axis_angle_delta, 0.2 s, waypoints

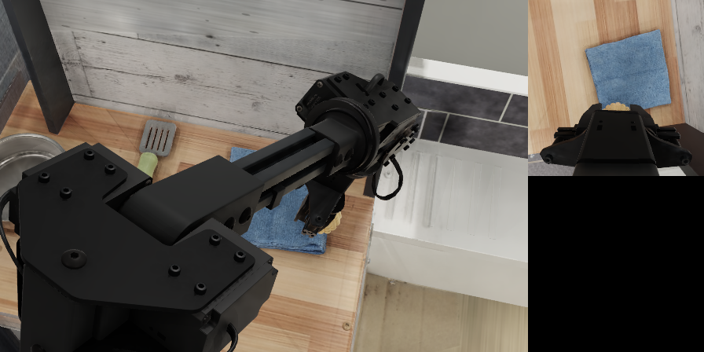R 340 -100 62, 6 26 -96, 99 -14 2, 33. Camera 12 -129 607, 53 13 -84, 23 -97 0

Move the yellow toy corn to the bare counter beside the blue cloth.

position: -0.1 -0.8 -0.1; rotation: -0.08 0.18 0.98 2.6; gripper: 0.0
